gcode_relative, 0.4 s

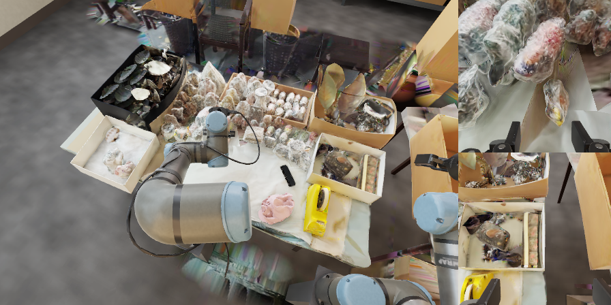R 376 -362 434, 48 0 -88, 3 -100 2, 87. L 417 352 129, 41 16 -90, 33 -94 -2, 52. Camera -156 59 1067, 47 20 -86, 40 -92 0

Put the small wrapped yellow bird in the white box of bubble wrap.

T2 G91 G1 X-1.1 Y-15.7 Z1.1 A-0.4 B-1.3 C0.7 S51.7
